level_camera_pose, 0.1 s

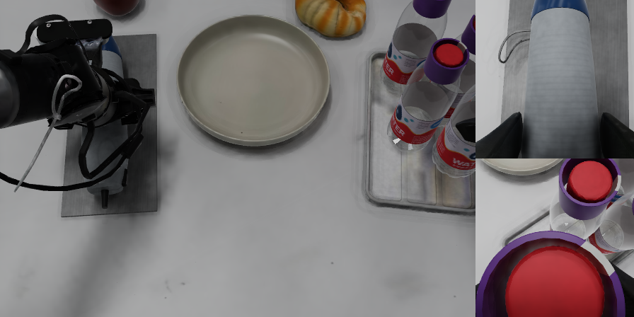R 257 519 320, -42 82 39, 67 -1 74, 56. L -172 642 399, -6 90 43, 99 2 10, 54. Camera 688, 0 89 45, 100 0 0
R564630330458582539567499574056 L457660350494590543599502510054

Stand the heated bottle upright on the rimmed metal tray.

R566631334459579546572497569035 L458664350496589545600502507030
